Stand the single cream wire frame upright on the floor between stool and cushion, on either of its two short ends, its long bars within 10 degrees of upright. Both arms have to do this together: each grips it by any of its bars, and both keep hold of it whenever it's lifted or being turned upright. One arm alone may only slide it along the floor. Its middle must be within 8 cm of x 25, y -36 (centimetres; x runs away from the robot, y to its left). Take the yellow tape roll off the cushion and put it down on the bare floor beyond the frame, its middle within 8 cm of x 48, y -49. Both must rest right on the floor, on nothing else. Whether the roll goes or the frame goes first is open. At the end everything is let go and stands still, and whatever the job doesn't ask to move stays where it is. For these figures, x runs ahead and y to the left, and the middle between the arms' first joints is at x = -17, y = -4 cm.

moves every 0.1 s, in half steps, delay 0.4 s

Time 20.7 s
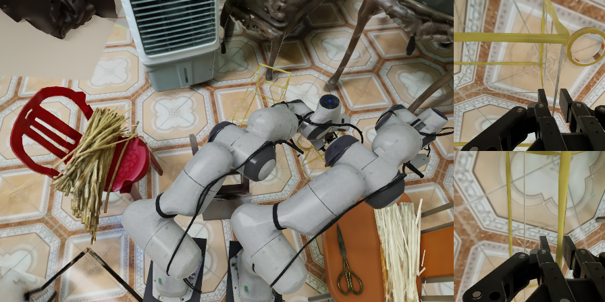C560 R663776379471594480418465455014e592668329 L617777421527595512452503588013e511672348

R500500502
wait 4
R498496500 L498492500
R498490500 L496486499
R495480505500496500496 L490472499498496500495
R491470507502494502496 L484460500
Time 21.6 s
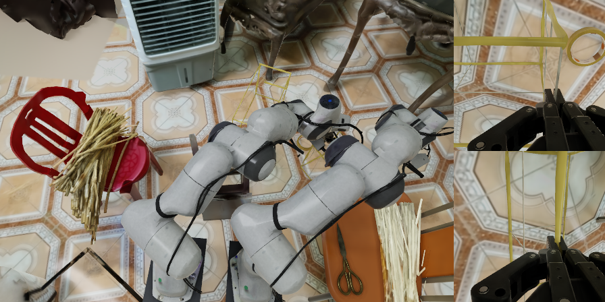C560 R663776379472594480418466454004e592668329 L617777421527595512452503588005e511672348

R483460508502492502496 L473446497498492498495
R477452509502490504496 L465436494496490499495
R472448505502488504496 L460434489496488499495
R470448504503488506496 L458434487496488499495
R473458497502490504496 L464446484494490497495
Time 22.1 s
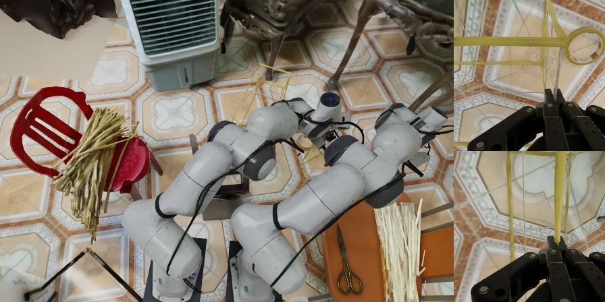C560 R664775381472594481419466453004e592668329 L617774422527595512451503587005e510670347

R475468493500492504496 L470460484494492497495
R478480487 L478476485496494497495
R482486484 L484488488
R486490482 L491496489
